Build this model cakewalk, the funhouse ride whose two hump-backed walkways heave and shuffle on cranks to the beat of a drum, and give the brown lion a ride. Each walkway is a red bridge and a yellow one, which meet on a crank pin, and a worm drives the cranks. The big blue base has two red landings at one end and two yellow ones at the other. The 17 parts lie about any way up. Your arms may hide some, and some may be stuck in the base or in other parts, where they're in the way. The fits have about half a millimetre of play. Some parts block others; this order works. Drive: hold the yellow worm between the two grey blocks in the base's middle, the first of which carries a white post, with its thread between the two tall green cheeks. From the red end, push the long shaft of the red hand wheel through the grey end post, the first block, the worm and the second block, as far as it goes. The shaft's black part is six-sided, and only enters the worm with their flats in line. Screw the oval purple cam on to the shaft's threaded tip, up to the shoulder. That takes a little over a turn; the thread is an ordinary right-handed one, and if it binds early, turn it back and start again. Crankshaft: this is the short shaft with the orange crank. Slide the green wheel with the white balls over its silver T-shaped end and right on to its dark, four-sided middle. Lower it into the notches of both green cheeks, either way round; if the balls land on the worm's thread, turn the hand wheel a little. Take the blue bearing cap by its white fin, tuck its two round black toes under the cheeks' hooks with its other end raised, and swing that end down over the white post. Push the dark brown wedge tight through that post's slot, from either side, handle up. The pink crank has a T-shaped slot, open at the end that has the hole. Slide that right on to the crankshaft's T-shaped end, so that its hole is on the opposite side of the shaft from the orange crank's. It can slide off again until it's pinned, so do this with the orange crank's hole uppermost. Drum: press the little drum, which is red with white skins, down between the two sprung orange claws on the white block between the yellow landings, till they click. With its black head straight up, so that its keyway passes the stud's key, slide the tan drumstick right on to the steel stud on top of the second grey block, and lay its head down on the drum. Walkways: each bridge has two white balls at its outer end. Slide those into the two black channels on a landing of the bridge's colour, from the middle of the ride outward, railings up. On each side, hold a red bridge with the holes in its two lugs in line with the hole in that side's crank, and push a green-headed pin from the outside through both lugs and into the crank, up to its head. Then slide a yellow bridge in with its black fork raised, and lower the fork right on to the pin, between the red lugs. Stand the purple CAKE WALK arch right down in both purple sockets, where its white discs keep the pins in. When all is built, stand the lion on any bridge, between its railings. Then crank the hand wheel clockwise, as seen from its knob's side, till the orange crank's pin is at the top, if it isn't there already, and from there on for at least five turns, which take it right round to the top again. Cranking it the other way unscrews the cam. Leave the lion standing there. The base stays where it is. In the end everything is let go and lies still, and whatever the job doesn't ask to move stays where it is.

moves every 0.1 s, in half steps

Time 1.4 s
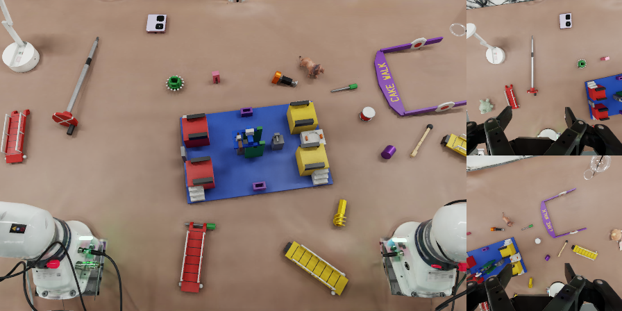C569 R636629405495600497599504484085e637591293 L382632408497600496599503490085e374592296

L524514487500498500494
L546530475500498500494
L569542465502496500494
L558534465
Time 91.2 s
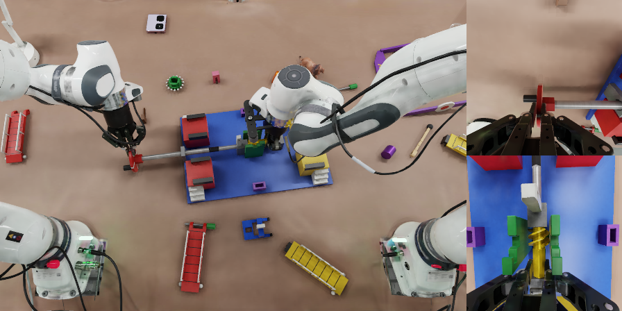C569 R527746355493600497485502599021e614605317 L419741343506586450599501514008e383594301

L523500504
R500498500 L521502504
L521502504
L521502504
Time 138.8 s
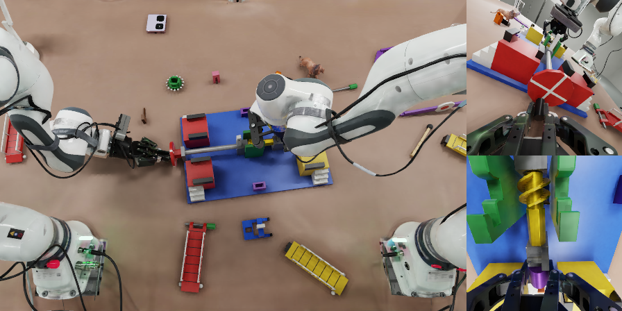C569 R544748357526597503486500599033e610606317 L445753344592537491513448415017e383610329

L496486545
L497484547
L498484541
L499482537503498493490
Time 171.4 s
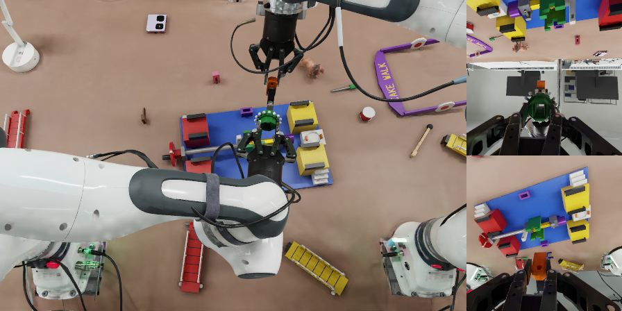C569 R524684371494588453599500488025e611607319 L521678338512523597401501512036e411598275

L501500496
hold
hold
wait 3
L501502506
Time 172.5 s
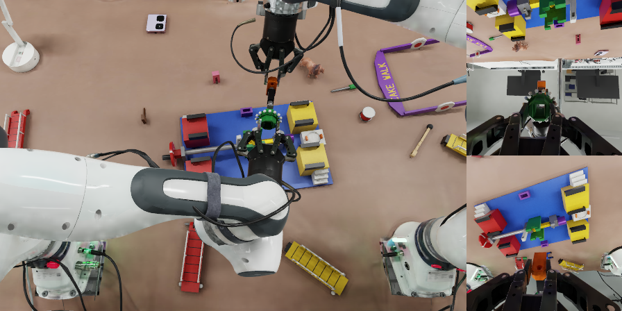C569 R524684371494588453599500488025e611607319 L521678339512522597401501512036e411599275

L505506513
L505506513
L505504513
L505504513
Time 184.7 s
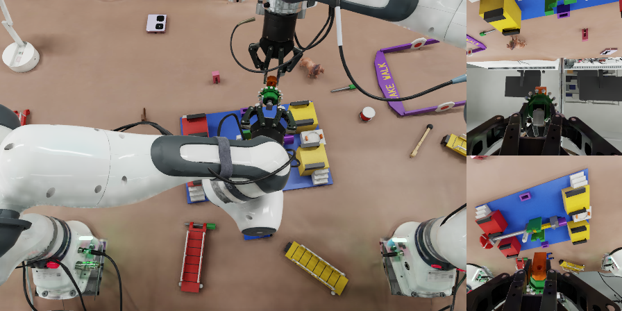C569 R524685372494588453599500487025e611608320 L523683358512522597401501512036e416602280

R503498493
R501498496
R499498496
R499498496
R499498494
R499498494
R497498494
R497498494
R497498494
R497498494
R497498494 L498498498500500500514
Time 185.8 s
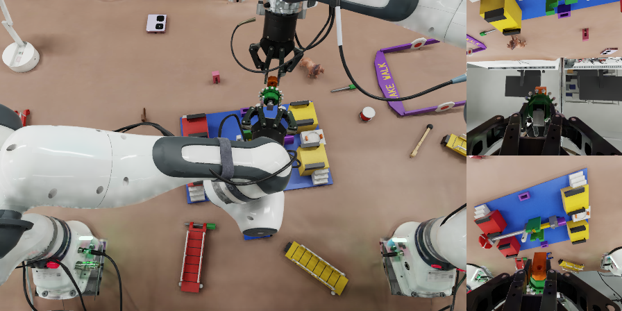C569 R525685371494588453599500488025e611608320 L524683358512522597401501512036e416602280

R497498496 L498498498500500500510
R499498496 L498498500500500498510
L498498498500500498507
R497498505 L499496496
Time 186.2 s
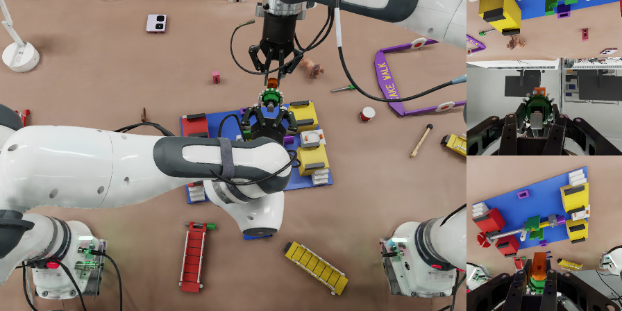C569 R525684370495588452599499489025e611608320 L524683359512522597401501512047e417602280

R497498507 L500496498
R497498507 L500496498
R497498507 L500496498
R497498507 L500496498
R497498507 L500496498
R497498507 L500496498
R497498507 L500496498
R497498507 L500496498
R497498507 L500496498
R499500504 L500496498
R499500504 L499496496
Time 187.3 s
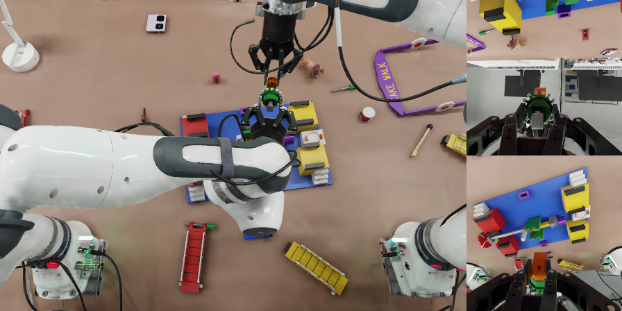C569 R524684370495588452599499488025e611608320 L524683359512522597401502512047e417602280

L499496496
L500496498
L499496496
L499496496
L499496496
L499496496
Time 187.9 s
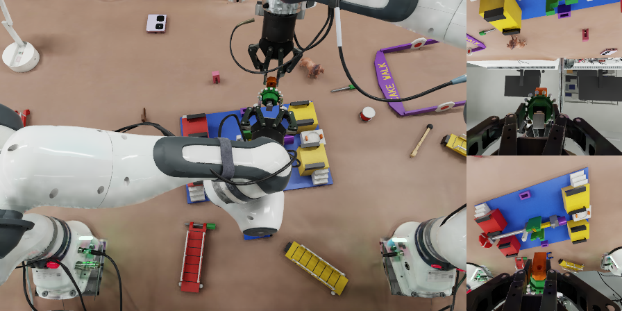C569 R524684371494588453599500488025e611608320 L524683359512522597401502512047e417602280

L499496496
L500496498
L500496498
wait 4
L498498480
L495498462
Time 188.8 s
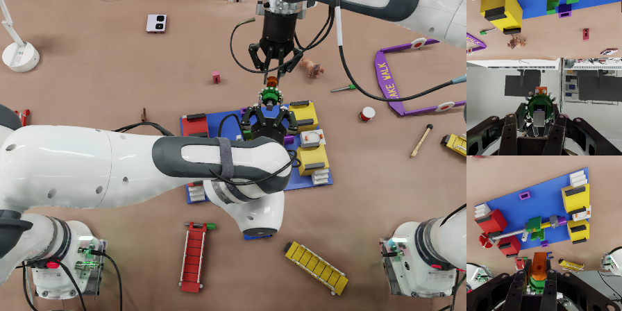C569 R524684371494588453599500488025e611607320 L524683358512522597401503512047e416602280

L492492438
L483488420
L476484407
L471484400
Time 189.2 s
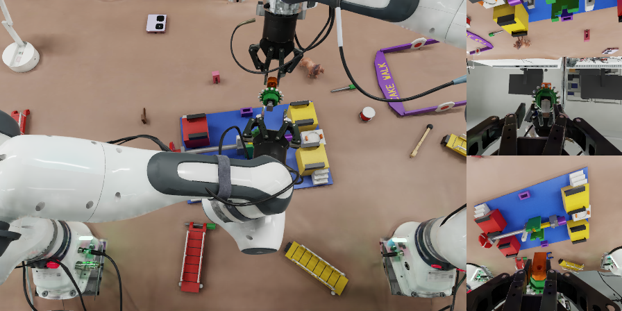C569 R524684371494588453599500488025e611607319 L525680347515521597401503514047e415601278

L470492428496496501500
L470500459496494501500
L471506485494494503500
L473510499494492503500
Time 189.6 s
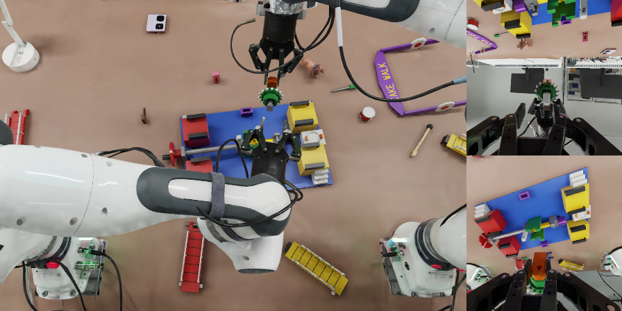C569 R524684371494588453599500488025e611607319 L524678340516520597401503515047e413599276

L475512499496492503500
L478512500496494503500
R493514497504496497490 L479512498496494503500
R489530494507492493490 L479512498496494503500
R477556488512484488490 L479512498496494503500
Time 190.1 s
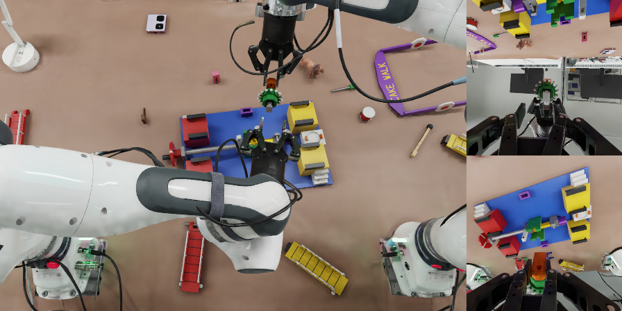C569 R524686370495588453599499488025e610607319 L524678340515520597401503515047e412599276

R471578485519476480490 L479510498496494503500
R467580488519476480490 L479510498496494503500
R462588491518476478490 L481510497496494503500
R463588497518476478490 L481510497496494503500
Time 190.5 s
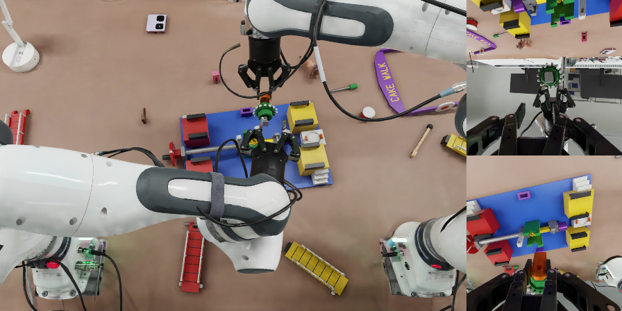C569 R520695365508592461600492500025e606609318 L524678340515520597401503515047e412599276

R466584504519478480490 L481510497496494503500
R474562511514484485490 L481510497496494503500
R476552515512488488490 L481510497496494503500
R479544518512490488490 L483508497496494503500
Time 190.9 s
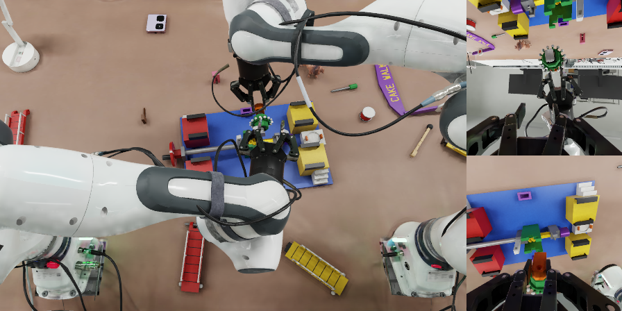C569 R517704363516593466599485507025e601612319 L523679341513521597401503513047e412599276

R477540519512490490490 L487506498
R475538517512490490490 L493502497
R475536517510490490490 L495500497
R475534519510492490490 L497500496
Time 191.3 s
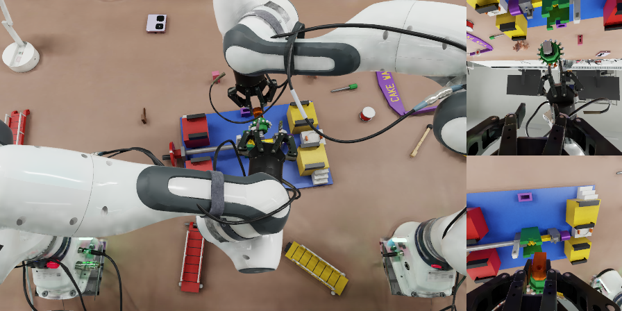C569 R516708362521593470598482511025e599613319 L522680341512522597401503512047e412599276

R475532519510492490490 L497498496
R475530521511492492490 L497498496
R475530521509492492490 L497498496
R477526521509494492490 L497498496
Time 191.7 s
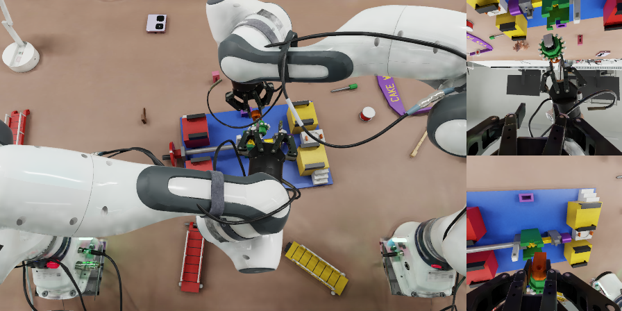C569 R515711361524593473597479514025e597615319 L522680341512522597401503512047e412599276

R480520522507496495490 L497498496
R482516524507498495490 L497498496
R482514524505498495490
R484512523505498495490
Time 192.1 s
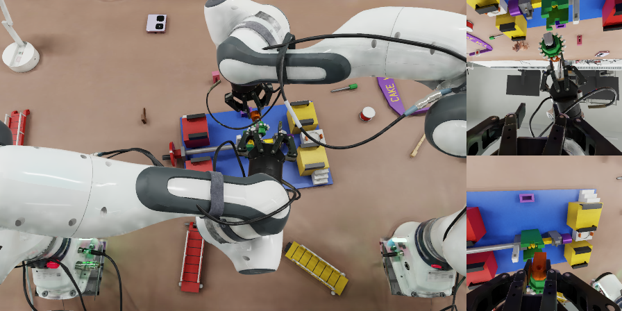C569 R515711362524593473597479514025e596615319 L521679340512522597401503512047e412599276

R484512521505498495490
R484514521505498495490
R484514521505498495490
R484514521505498495490
R484514521505498495490
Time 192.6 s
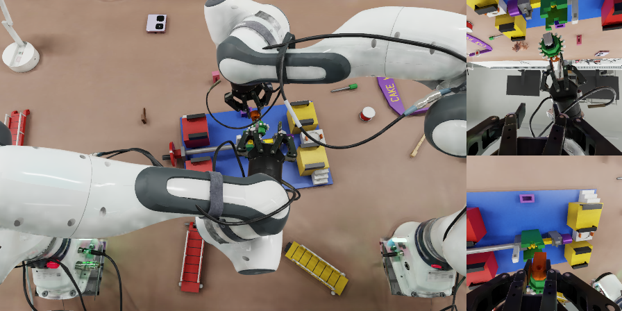C569 R515712362524593474597479514025e596616319 L521679340512522597401502512047e412599276

R484514521505498495490
R485510517505498495490
R486504515
R490494512
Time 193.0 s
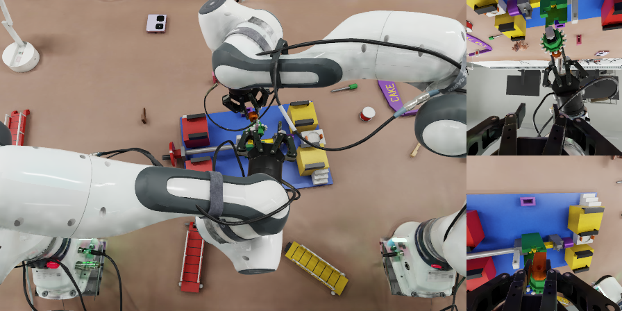C569 R514715363527593476596476515025e594618320 L521679340512522597401502512047e412599276

R494486511
R496482511
R498480511
R498482511
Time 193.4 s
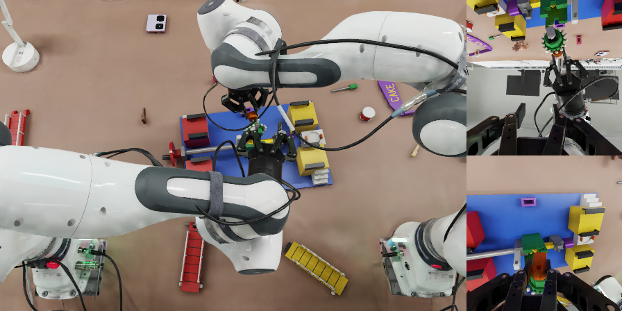C569 R513715363527593476596476514025e593619321 L521679340512522597401502512047e412599276

R498482511
R498484509
R498484509
R498484509
R498492509503500495490
R497502507504500489490
R495512505505500483490
R491522504506500480490
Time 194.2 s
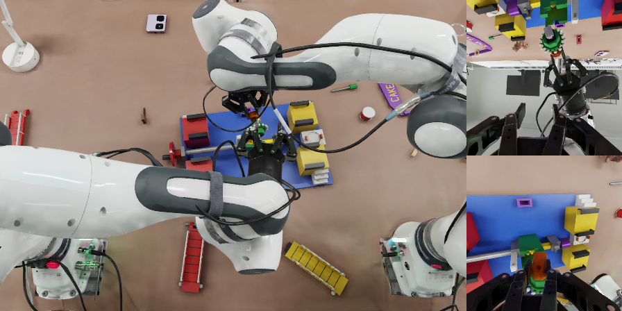C569 R514716363533592477594470514025e591621321 L521679340512522597401502512047e412599276

R489526504505500483490
R489524506504500487490
R491512508502502491490
R494504511
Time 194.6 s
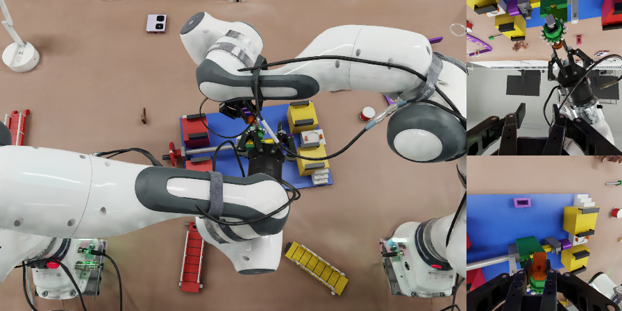C569 R513721362540589479592462514025e586627321 L521679340512522597401502512047e412599276

R496498511
R496498511
R498498509
R497502507
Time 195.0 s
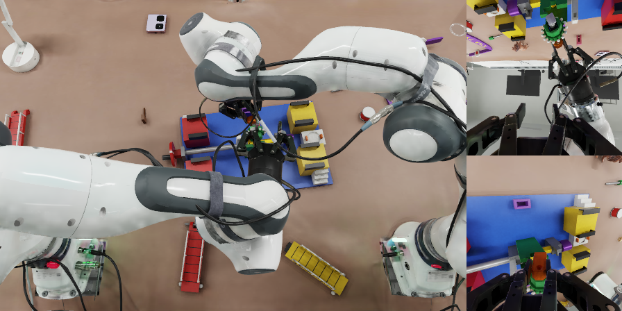C569 R513722363540589479591462513025e585628322 L521679340512522597401502512047e412599276

R497504507
R497504507
R497504507
R497504507
R497504507
R497504507
R497504505
R499504504
R498502502
R496498501
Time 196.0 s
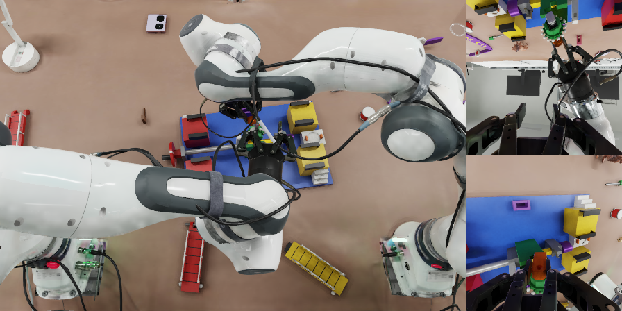C569 R514724364541589479591461513025e585629322 L521679340512522597401502512047e412599276

R494492501
R494488501
R494488501
R494488499
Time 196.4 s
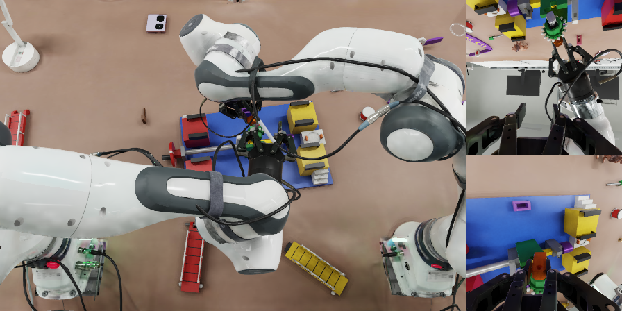C569 R513723364541589479591461513025e584629322 L521679340512522597401502512047e412599276

R496490499
R497492496
R497492496
R497492496
R497492496
R497494496
R499494496
R499494496500498502490
R499496496
R497500496
R499504496
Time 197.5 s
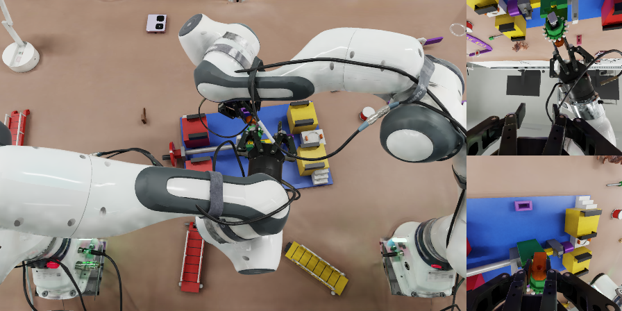C569 R512723364540589480591462513025e584629322 L521679340512522597401502512047e412599276

R499508496
R502510498
R502514498
R504516497
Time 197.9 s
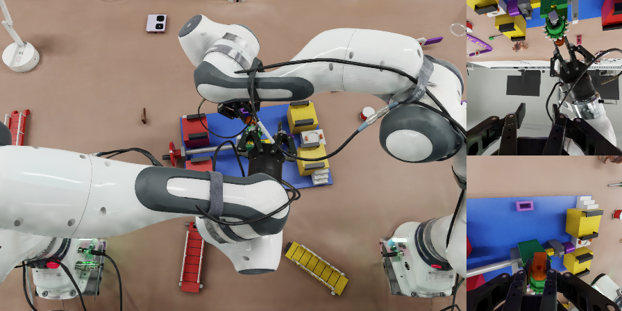C569 R512724364540589480592462513025e584630322 L521679340512522597401502512047e412599276

R504518497
R504518497
R506518499
R506516499
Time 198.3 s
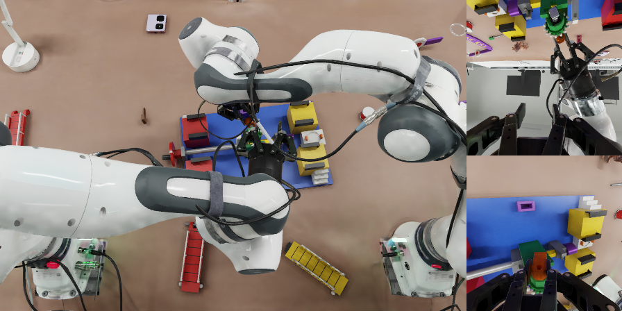C569 R512726364540589479592462513025e584631322 L521679340512522597401502512047e412599276

R506516497
R506512497
R507508497
R507506497
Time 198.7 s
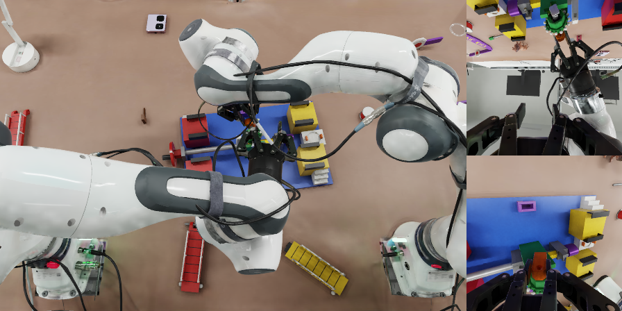C569 R512727364540589479592462513025e583631323 L521679340512522597401502512047e412599276

R507504497
R507504497
R507504497
R508502499
R508500499
R508496499
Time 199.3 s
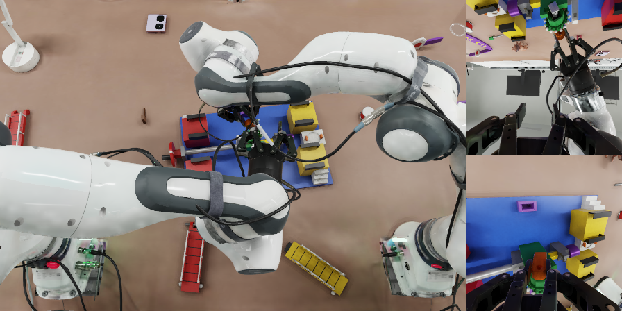C569 R512729364540589480592462513025e583631323 L521679340512522597401502512047e412599276

R506494499
R506492499
R506492499
R506492499
R506496499
R506500499500500502490
R506504499
R508504499
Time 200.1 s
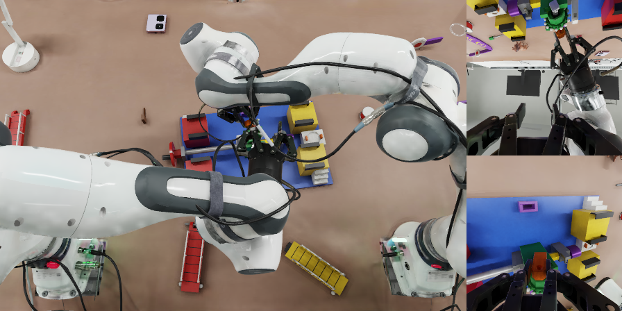C569 R512730364539590480592463514025e583631323 L521679340512522597401502512047e412599276

R508504499
R508504500
R506506501
R506506499
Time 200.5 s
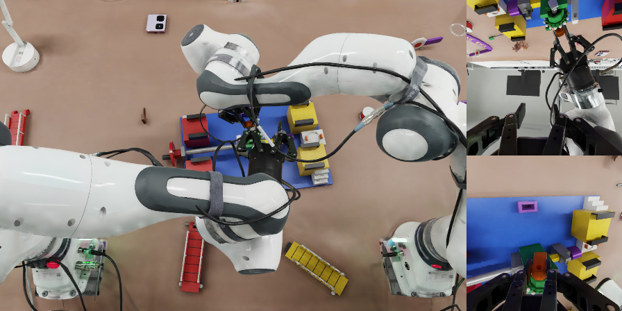C569 R512731364540590480592462513025e584631323 L521679340512522597401502512047e412599276

R504508499
R504508499
R502508500
R502510500
R502510500
R502510500
R502510500
R502510500
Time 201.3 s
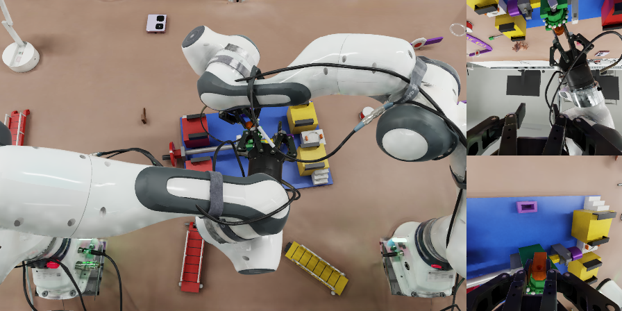C569 R513732364540590480592462513025e584631323 L521679340512522597401502512047e412599276

R502510500
R502508500
hold
hold
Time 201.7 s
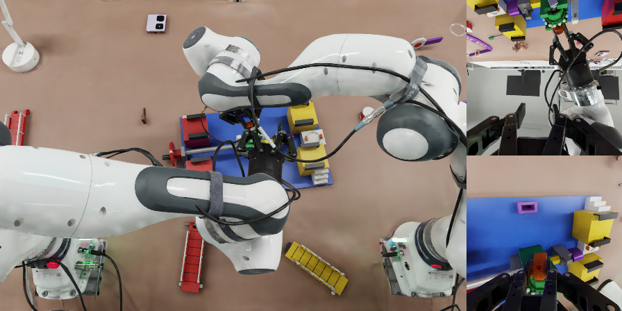C569 R513733364539590480592463513025e584631323 L521679340512522597401502512047e412599276

hold
hold
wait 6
R502502498498500500514
R502502498498500500510
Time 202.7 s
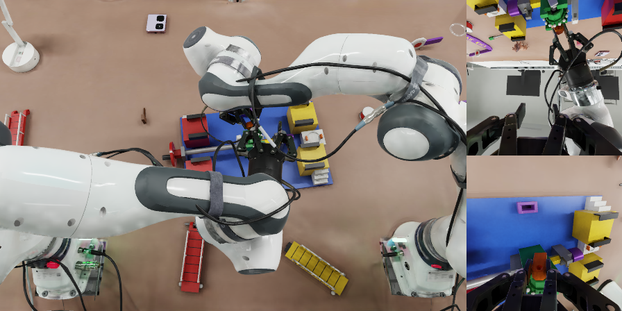C569 R513733364539590480592463513027e584631323 L521679340512522597401502512047e412599276

R502502498498500500510
R502502498498500500506
R498494498
R493488497
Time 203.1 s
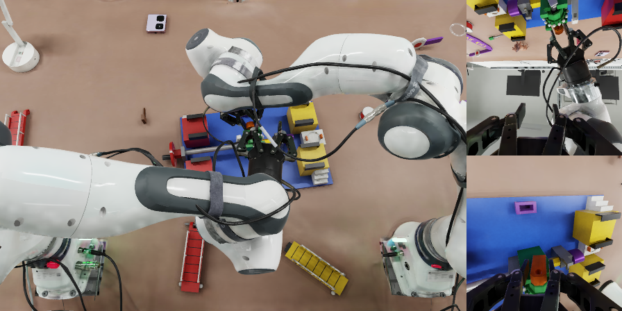C569 R514735364539590480592463513035e585631324 L521679340512522597401502512047e412599276

R491486498
R491486498
R491486498
R491486498
R491486498
R491486498
R494488499
R494488501
R498492500
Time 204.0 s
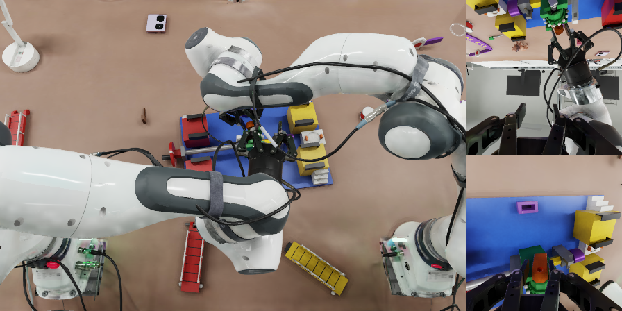C569 R513734364538590480592464513035e585631323 L521679340512522597401502512047e412599276

R498494500
R500496498
R500496498
R500496498
R500496498
R500496498
R500496498
R500496498
hold
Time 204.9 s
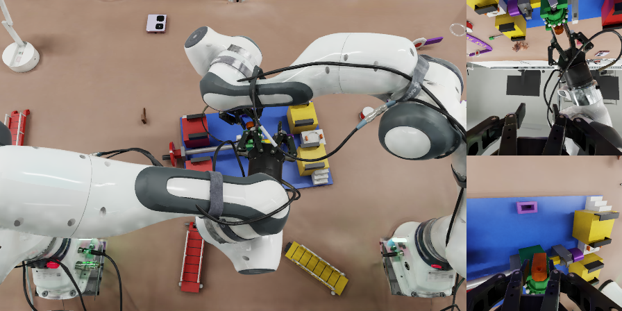C569 R513733364539590480592463513035e585630323 L521679340512522597401502512047e412599276

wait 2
R498504500
R498504500
R498504500
R491484504 L481512508490490492500
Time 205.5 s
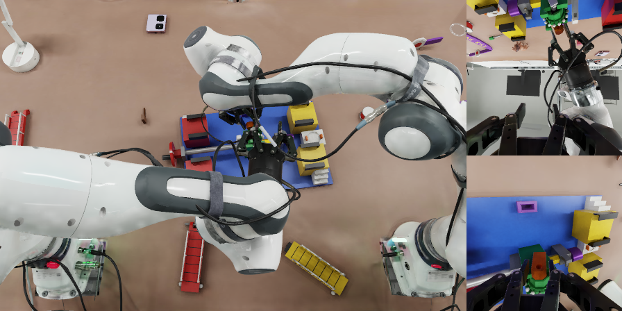C569 R513732364539590480592463514035e584630323 L521679340512522597401502511047e412599276

R481464510 L461524518483478483500
R483438515500498502500 L447532522476470480500
R486422521498496502500 L443530523476468478500
R492426522498494502500 L450524517478472480500
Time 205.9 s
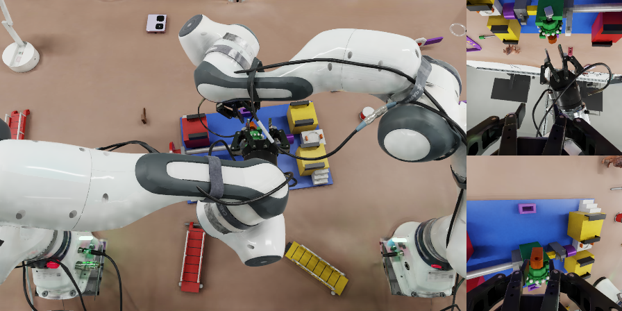C569 R511723366539590480592463515035e584630322 L515684344501531595401511497047e412599277

R520444519496490503500 L446524516478470478500
R545464514497486505500 L438526516475466476500
R569476511496484503500 L432530519474462472500
R587480508496482503500 L430530519474460470500
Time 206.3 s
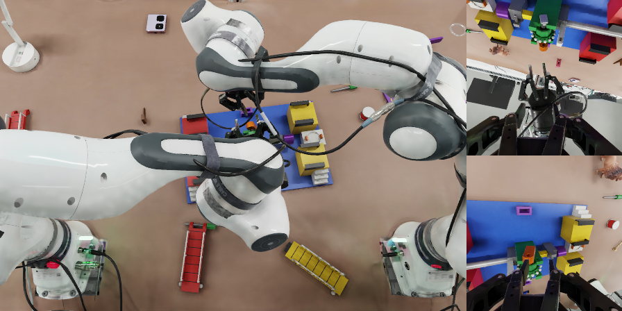C569 R515717369540590480591465523035e587627322 L507689347489543590405522478047e411599279

R599480506497480505500 L436526518479462473500
R607480504499478506500 L441522513481468477500
R614478501499476506500 L447520508484470479500
R595484496501480504500 L460514502487478484500
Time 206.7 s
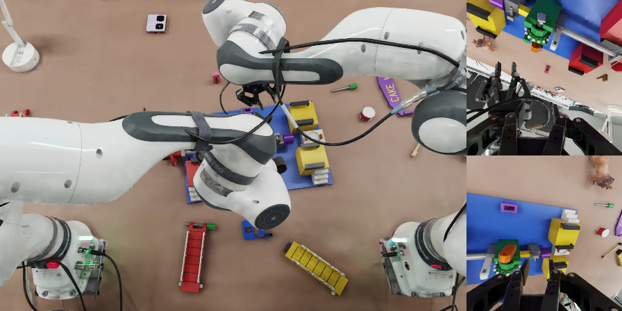C569 R528714372540590481589468534035e595618321 L500693351480552583413529461047e410598281

R597484494501480504500 L457514500489478484495
R597486496501478504500 L455516500489476484495
R604486499501476506500 L449518501488474482495
R589488499503480506500 L456516502489478486500
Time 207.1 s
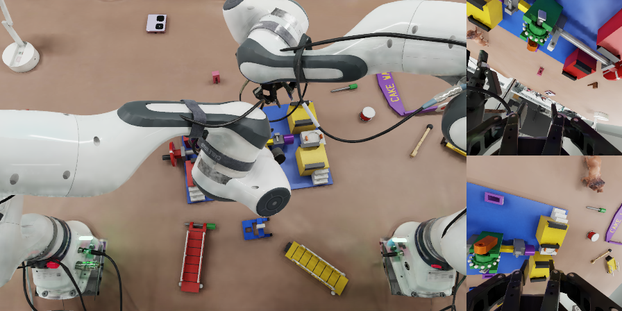C569 R539711373540590483585470543035e602610317 L496695352475557578420534450042e409598282

R593486499503480506500 L454516503489478486500
R597484498501478504500 L451518501489476484500
R604484501501476504500 L447520500488472482500
R587488500503480504500 L453516497491478485500
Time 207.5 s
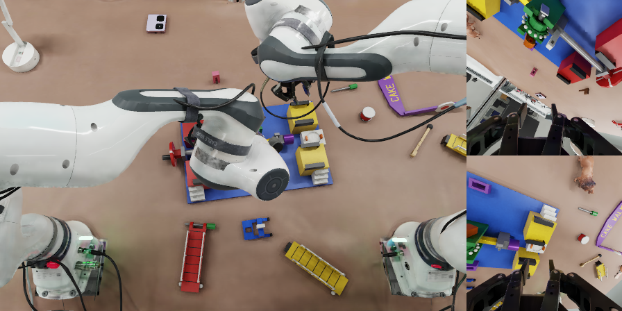C569 R551708374540590485581473553035e609604312 L492698355471563572429537440042e408598283

R590490491503476506500 L449516497491476483500
R596492482501470506500 L447518498490474481500
R599494477501468508500 L443520499488472482500
R600500457500462508500 L435524502488466480500
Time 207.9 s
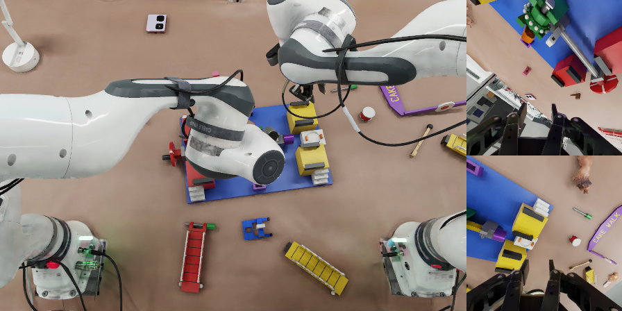C569 R562706374540591488573477564035e615598305 L487700357467568566441539430042e407597285

R596508439498458509500 L432526505487462476500
R574510439500466508500 L443522499490468481500
R562512438501470508500 L439522499490466479500
R550514440501474508500 L436524498490462478500
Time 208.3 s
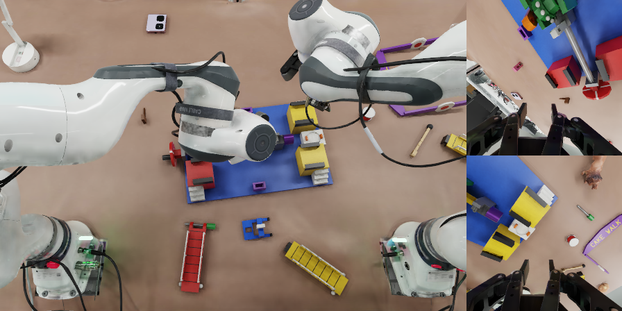C569 R571707367539592492561481577035e620593294 L481704360464574556458541419042e405596287

R548516440500472508500 L431528499491456473500
R548518440499472506500 L425530504491452473500
R548518440499472506500 L423530502491450473495
R548518440500472508500 L425530502491450473495
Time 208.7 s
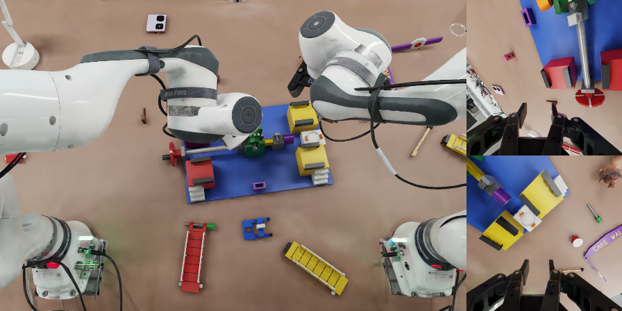C569 R575709360538592493549486586035e623591286 L472709363462581545484542411039e402596289

R546516441501472508500 L427530500493450473495
R546516441501470508500 L428530497493450473500
R545514439501470508500 L430530495493450475500
R545514439501470508500 L430528495493450475500
